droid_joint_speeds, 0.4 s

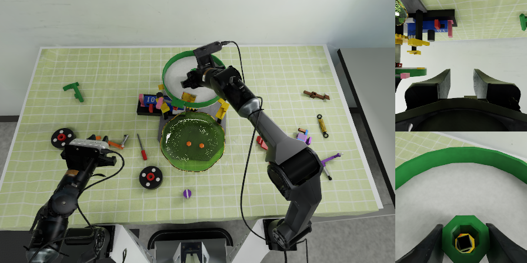R joints 30 111 -103 -5 39 8, 486 -31 233, 64 30 -71, 42 -91 -1, 36. L joints 0 42 -22 -50 11 52, 266 259 218, 90 -15 -41, 16 99 0, 30. Camera -3 1 868, 41 -4 -91, -4 -100 3

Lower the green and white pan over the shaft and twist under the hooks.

[0.00, 0.00, 0.10, -0.02, -0.09, 0.02, 1.00, 0.00, 0.00, 0.00, 0.00, 0.00, 0.00, 0.70]
